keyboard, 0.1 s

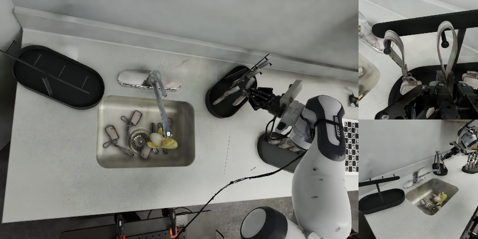R 562 729 268, -58 60 55, 75 13 64, 10. Camera 1018, 35 92 17, 93 -36 0

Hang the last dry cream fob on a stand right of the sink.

> a3 f2 w3 x10
